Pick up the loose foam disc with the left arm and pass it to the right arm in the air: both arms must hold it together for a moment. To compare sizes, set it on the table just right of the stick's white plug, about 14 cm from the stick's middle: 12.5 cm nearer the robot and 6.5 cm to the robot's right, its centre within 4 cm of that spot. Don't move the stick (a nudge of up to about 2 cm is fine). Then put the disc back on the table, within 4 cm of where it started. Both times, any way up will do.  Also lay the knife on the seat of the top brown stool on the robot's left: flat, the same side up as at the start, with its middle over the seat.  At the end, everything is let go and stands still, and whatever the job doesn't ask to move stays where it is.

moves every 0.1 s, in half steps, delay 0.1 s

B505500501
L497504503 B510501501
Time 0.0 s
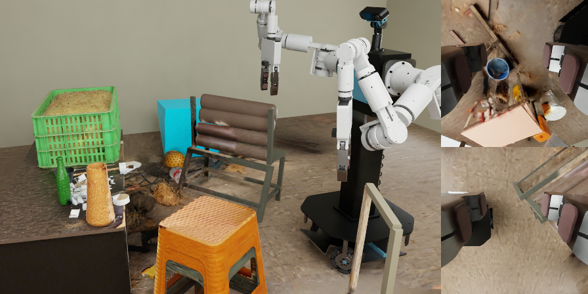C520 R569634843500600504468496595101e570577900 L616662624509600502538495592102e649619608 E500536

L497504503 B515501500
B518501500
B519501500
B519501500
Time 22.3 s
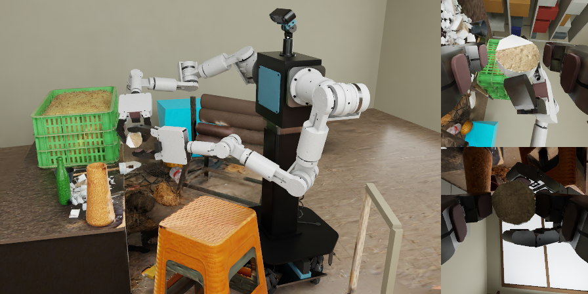C520 R404660712510550414599492507057e460624848 L404660708412508547491400500101e577681636 E500536

R489502551506498502500 L526494460
R483508562511496506500 L527490450499498502500e521510437
R473516567520492511500 L510478432501496504500e511506434
R468526571529488514500 L495470420500494506500
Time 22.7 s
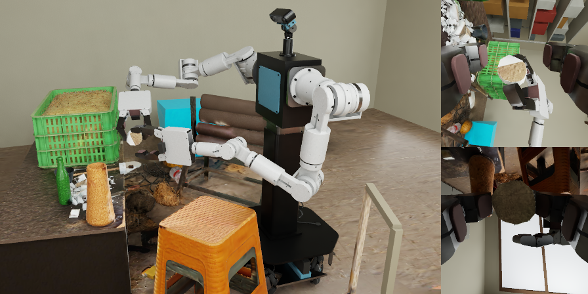C520 R402661723511555417599494509057e460620850 L409658699412507546492400499101e580682628 E500536

R464526570532486517500 L480456407502492507500
R461530571536484518500 L472448400504490508500
R462532570538484519500 L464444398503490509500
R460532569538484519500 L462446399503490509500e480488453
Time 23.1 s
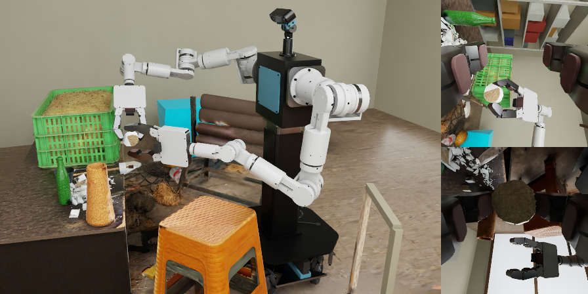C520 R393669741510576436598503519057e455606844 L404649680409501541498400497101e579682618 E500536

R463532566536484518500 L459446400503488509500
R462536570538484519500 L459444400503488509500
R463534566538484519500 L461446401503490509500
R465538568538484519500 L461444396503490509500
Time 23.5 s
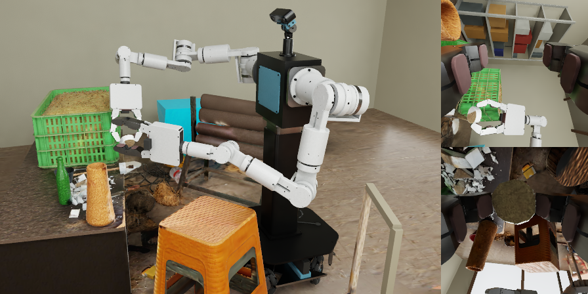C520 R385678757504592462594510533057e452595835 L396635658406492533506400494101e574679611 E500536

R465538566538482519500 L463450395502488507500
R465538568538482519500 L466450394502486507500
R465538568538484519500 L467454390502486507500
R464540570538484519500 L469458389501486504500
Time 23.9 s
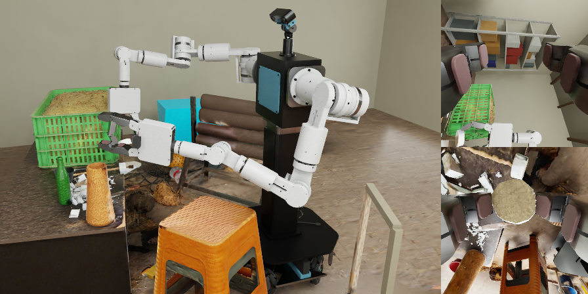C520 R378686773494599490588510547057e451590830 L388624636404486524512401493101e569676605 E500536

R465538568538482519500 L474464388501484503500
R466540571538484519500 L475468384501482503500
R469536563535484516500 L478472383501482503500
R472536558533484515500 L480474382500482500500
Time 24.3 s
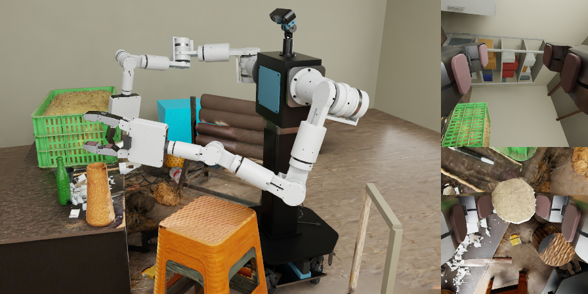C520 R369694788479596517580507560057e451592827 L383617611402484512515401494101e565672602 E500536

R475530549527488513500 L485480381501482498500
R482528542522490509500 L485478379500480500500
R486520531516492508500 L484480383500480500500e468484515
R489516526515494507500 L483480385501482498500
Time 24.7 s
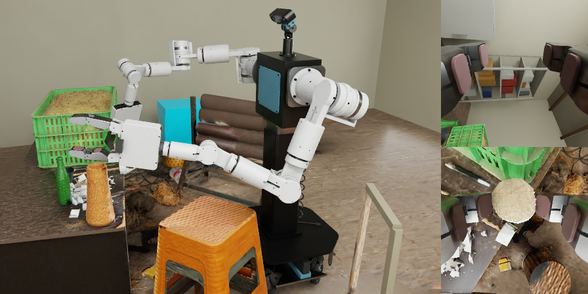C520 R364700798468589532574502568057e451595826 L379613585401485498516401496101e560669602 E500536

R494508513507498504500 L486482396501484498500
R499504504 L488482403500484500500
L489486420500486500500e470482513
L490490434500488500500
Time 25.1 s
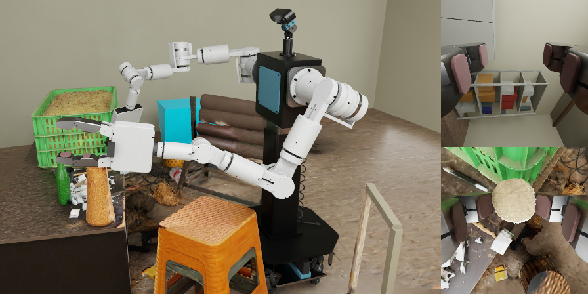C520 R363702801465587536572500569057e451596826 L376610563402486486515401498101e554665603 E500536

L494490448500492500500
L494494460501494498500
L499496478
L499498496
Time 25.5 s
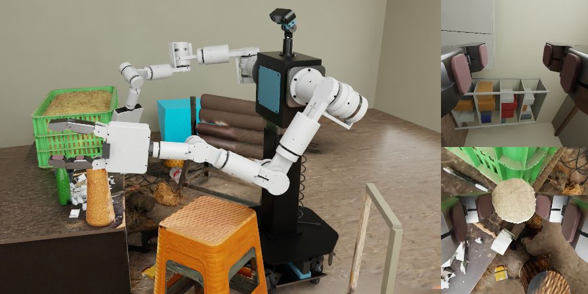C520 R363702801465587536572500569057e451596826 L375608552403486480514401499101e550662604 E500536

hold
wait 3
R494510498
R488522498501498498500
R484534497
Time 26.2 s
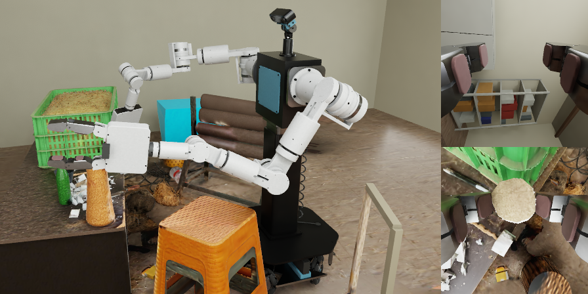C520 R362703801465587536572500569057e451597825 L375608552403486480514401499101e549662604 E500536

R480540496
R484548497
R486554497
R494556498
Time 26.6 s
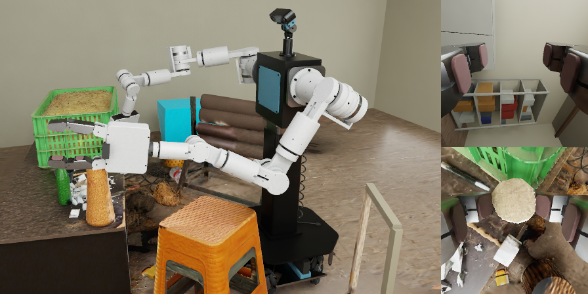C520 R358712801465587536572500569057e452601820 L375608552403486480514401499101e549662604 E500536

R501556498
R500548500
R502542501
R503532499
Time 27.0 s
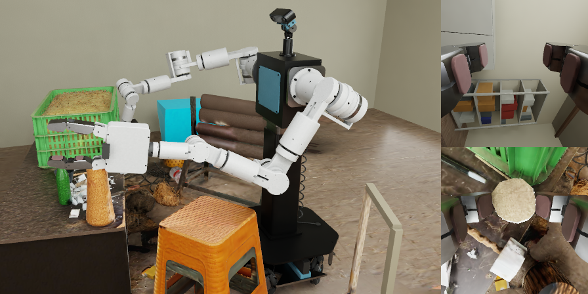C520 R357722800465587536572500569057e452606816 L375608552403486480514401499101e549662604 E500536

R503524499
R502512501502500501540
R502504501502500501540
R501500498500500500515
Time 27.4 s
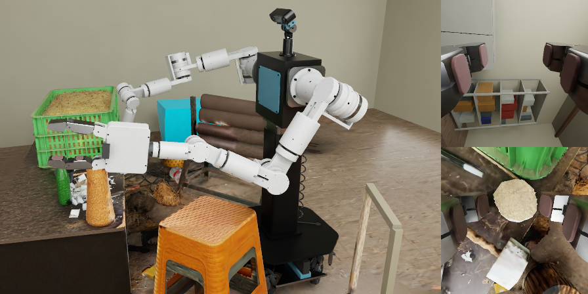C520 R357726800465586536572500570087e453608815 L375608552403486480514401499101e549662604 E500536

hold
hold
hold
hold
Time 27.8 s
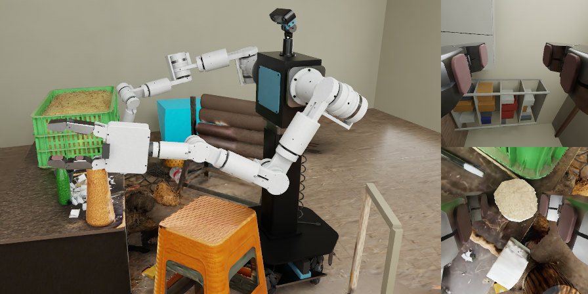C520 R357726800465586536572500570096e453608815 L375608552403486480514401499101e549662604 E500536

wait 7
R500490500
R500478500
R499470502
R499466502
R499472502
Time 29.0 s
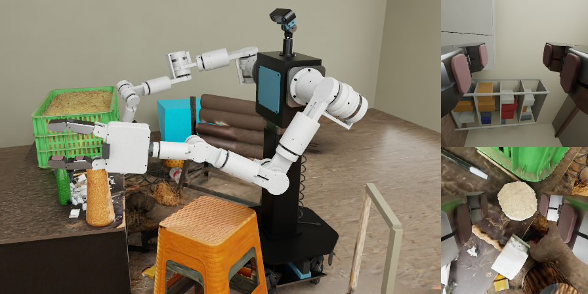C520 R357722799465586536571499570096e452606815 L375608552403486480514401499101e549662604 E500536

R497478501
R497490501
hold
hold
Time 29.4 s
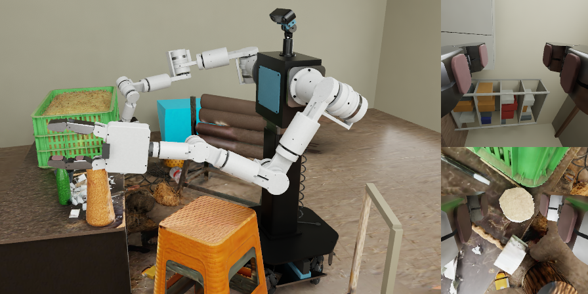C520 R357718799465586536571500570096e452605816 L375608552403486480514401499101e549662604 E500536

hold
R501510503
R503522505
R502530507
R501536509
R502528507498500499462
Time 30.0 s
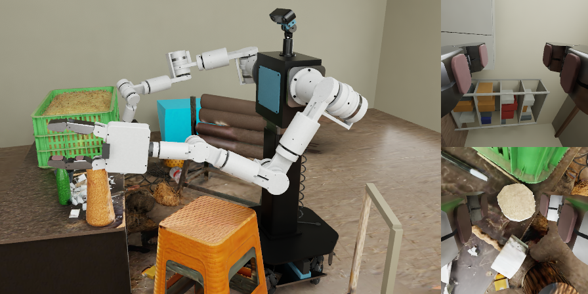C520 R357723799465586536571500570096e452606816 L375608552403486480514401499101e549662604 E500536

R503522505498500499462
R501512504
R502504501500500500514
hold
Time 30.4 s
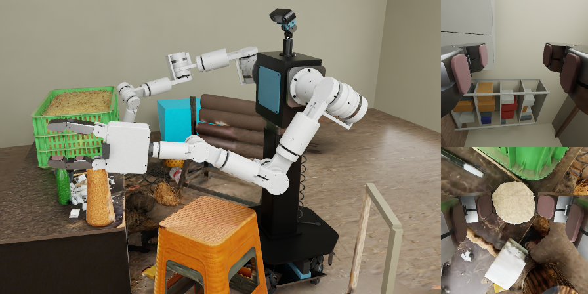C520 R357726800465587535571500570058e452608817 L375608552403486480514401499101e549662604 E500536

R500500500500500500507
hold
hold
R502484501500496500505
R504468501500490500505
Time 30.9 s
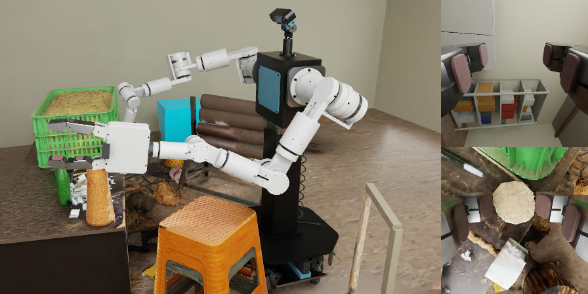C520 R357726800465587535571500571057e452608819 L375608552403486480514401499101e549662604 E500536

R504450506500486500505
R504438506500484500505
R503432505500484500505
R504432508500484500500
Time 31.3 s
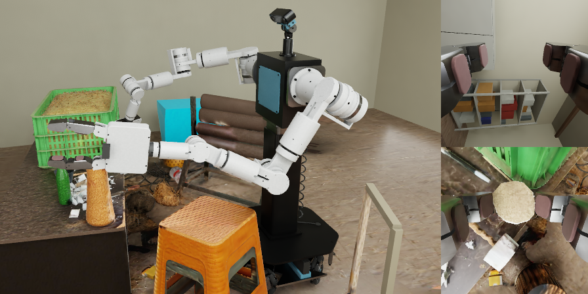C520 R359715801461587531563500578057e452603829 L375608552403486480514401499101e549662604 E500536

R503444505499486502500
R501456503499488502500
R503478505
R499494504
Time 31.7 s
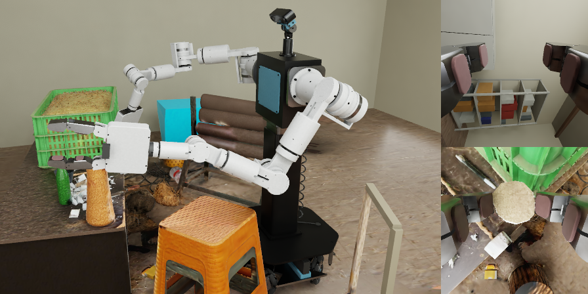C520 R359704801458587527555501584057e453597838 L375608552403486480514401499101e549662604 E500536

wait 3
B499505506
B498510511
B497514516
B496517518
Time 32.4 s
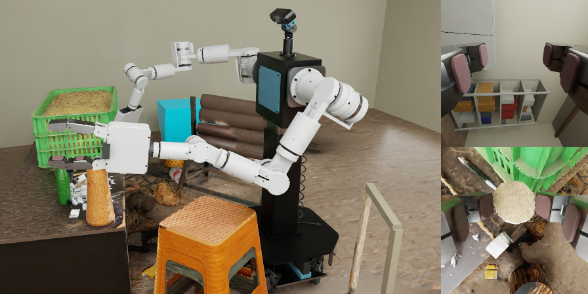C520 R359704800458587527554501584057e453597837 L376608551403486479514401499101e550662603 E500536

B496518520
B495518521
B495518521
B495518522
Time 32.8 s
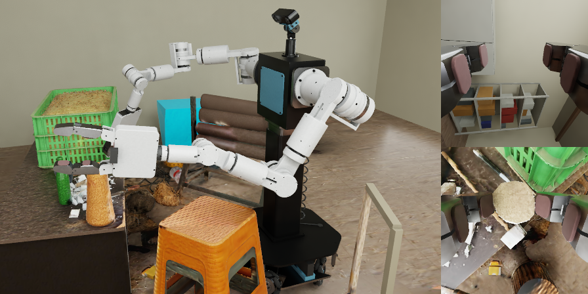C520 R359704789457587525551501586057e451597829 L384608540404486476514401499101e556662598 E500536

B495518522
B495518522
B495518522
B496518522
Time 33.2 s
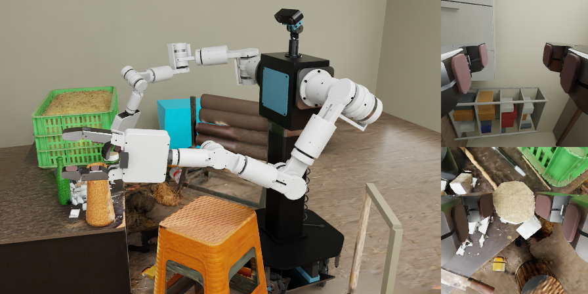C520 R359704777456587524548501588057e450597820 L394608529405486473514401500101e563662594 E500536

B496518522
B496518522
B496514516
B497509511
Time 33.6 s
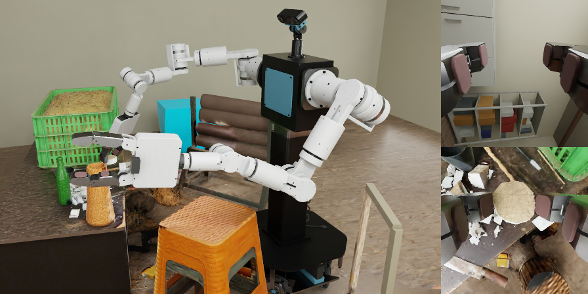C520 R360704765455587522545501589057e449597812 L403608519406486469514401500101e570662589 E500536

B498505507
hold
hold
hold
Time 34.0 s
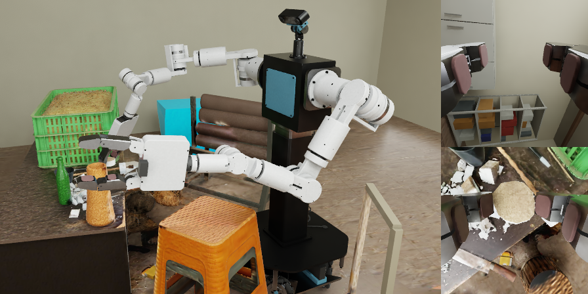C520 R359704759455587521543501590057e448597808 L408608514407486467514401501101e574662588 E500536

hold
R505500489500496500500
R511500478500490500500
R517500470502482501500
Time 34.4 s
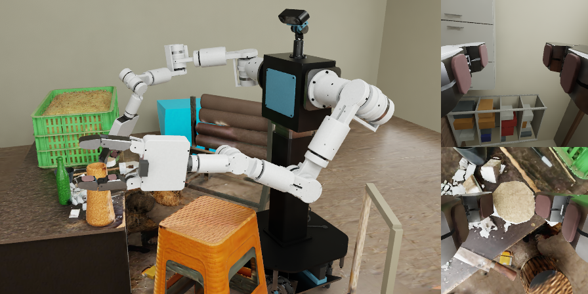C520 R360704757454587520541500591057e448597808 L409608514407486467514401501101e574662588 E500536

R519502465502480501500
R525502454500474500500
R527500449500470500500
R532498440500466500500
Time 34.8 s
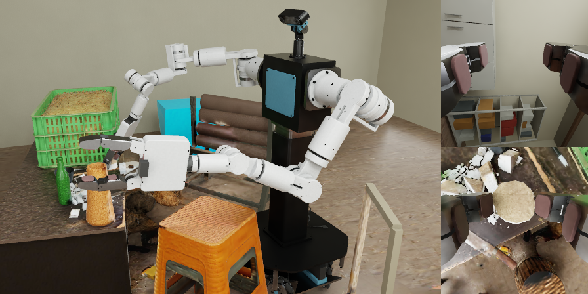C520 R365704748451586512524500597057e448597811 L409608513407486467514401501101e574662588 E500536

R537500434500462500500
R540502428500458500500
R541500425500456500500
R542500423500456500500
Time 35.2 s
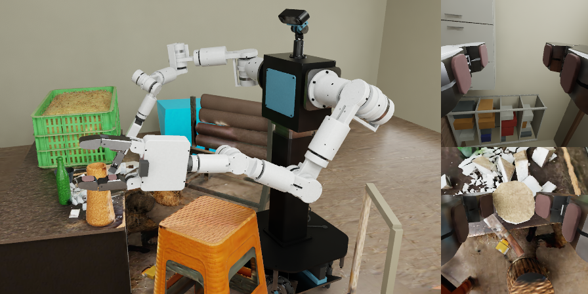C520 R373704733450586497493499600057e448596815 L409608513407486467514401501101e575662588 E500536

R541502425500458500500
R542506423500458500500
R539510425500458500500
R531532428500464500500
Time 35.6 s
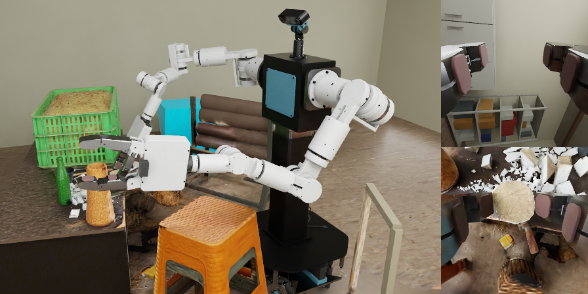C520 R382705716453586481461499592057e449598816 L409608513407486467514401501101e574662588 E500536

R521554435500472500500
R509568455500484500500
R499570470
R496562480
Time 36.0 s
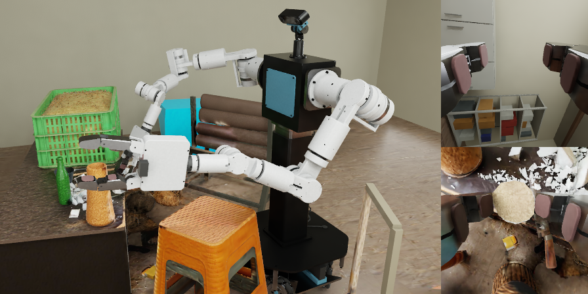C520 R385716705457586473446499584057e449604813 L409608514407486467514401501101e574662588 E500536

R495552487
R498538490
R499528493
R500514496500498500540
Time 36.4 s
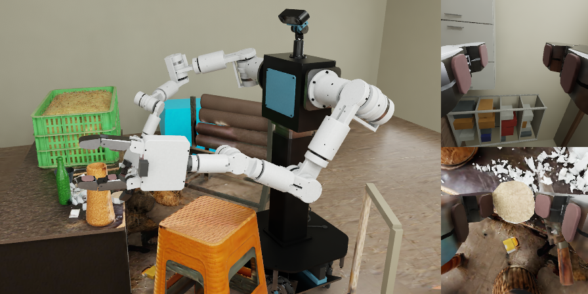C520 R384726702457587474446499584057e449609809 L409608514407486467514401501101e574662588 E500536

R501504498500500500540
R502502501500500500516
hold
hold
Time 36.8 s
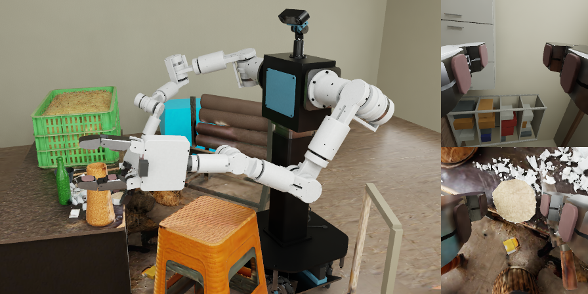C520 R384727702457586473445499584096e449610809 L409608514407486467514401501101e574662588 E500536

hold
hold
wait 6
R505486504
R512472508
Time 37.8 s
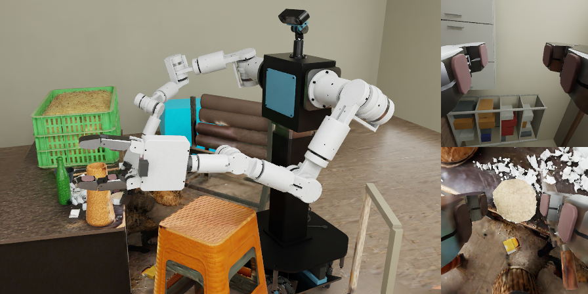C520 R385727701458586473445499583097e449609809 L409608514407486467514401501101e574662588 E500536

R521458512
R523448518
R525448539503500495500
R529450559505500489500
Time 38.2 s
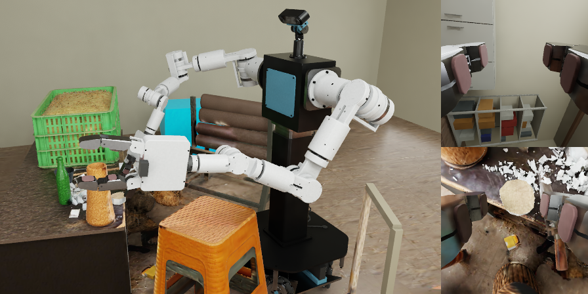C520 R390718704458587473444499583097e449605813 L409608513407486467514401501101e574662588 E500536

R518470578510502485500
R511490592513502482500
R507498595511502481500
R508502588511502481500
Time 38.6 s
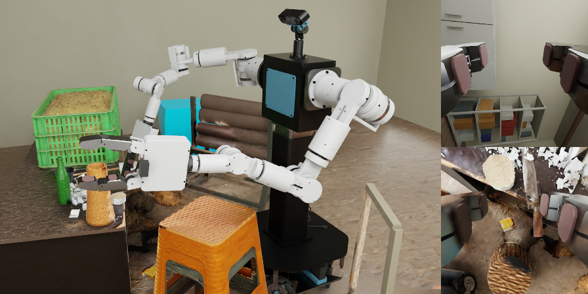C520 R395713721470593481444499583097e449599821 L409608513407486467514401501101e575662588 E500536

R506502579511502483500
R506502565510500485500
R505500549508500488500
R502500537504502491500
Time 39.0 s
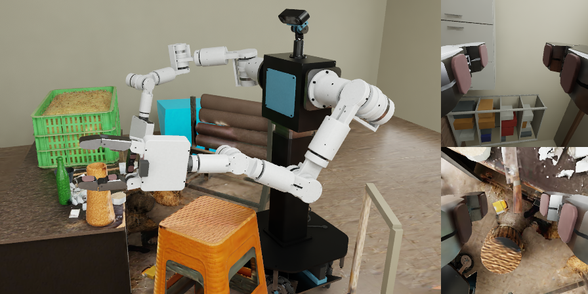C520 R396714738482598489444499583097e450598825 L409608513407486467514401501101e575662588 E500536

R501500521
R499500506
hold
hold
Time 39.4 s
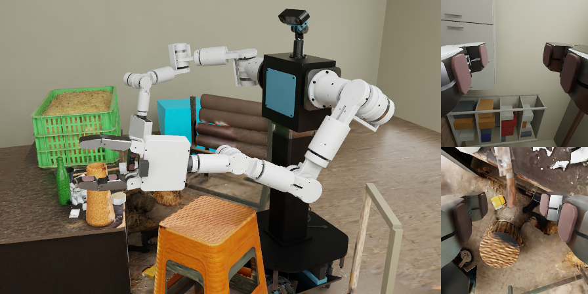C520 R397714742484598490445500584097e450598825 L409608513407486467514401501101e575662588 E500536

R498512495500498500462
R497526492499496502462
R497542492499496502500
R496550489502496501505
R495554493
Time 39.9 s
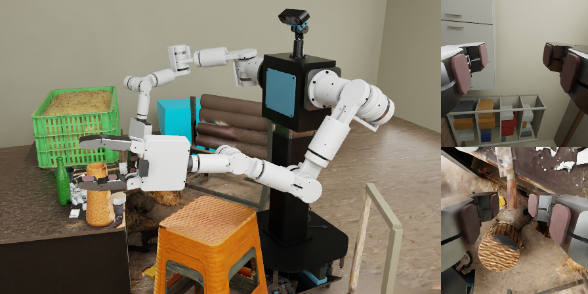C520 R395720741484598489444500583057e451600825 L409608514407486467514401501101e575662588 E500536

R496554489500496500500
R495552493
R495548496
R497538496501500498487
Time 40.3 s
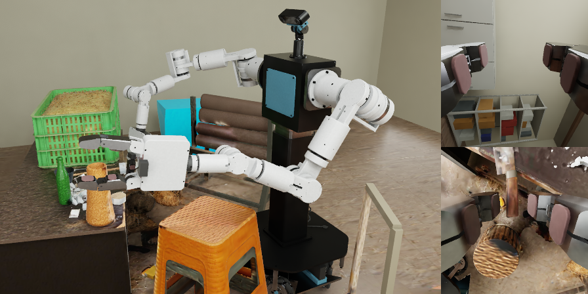C520 R394731739484598489442499581056e450605821 L408608514407486467514401501101e574662588 E500536

R500526496501500498490
R499514497500500500481
R500504500500500500480
hold
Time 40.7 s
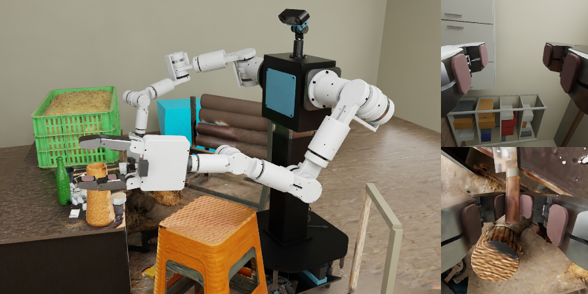C520 R394735739484598490442499581022e450608819 L409608514407486467514401501101e574662588 E500536

hold
hold
hold
hold
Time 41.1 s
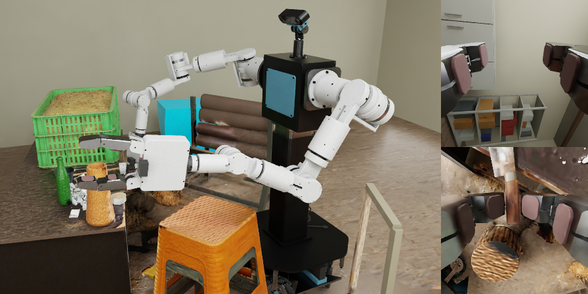C520 R393735739484598490442499581019e450608819 L409608514407486467514401501101e574662588 E500536

hold
hold
hold
R500490500
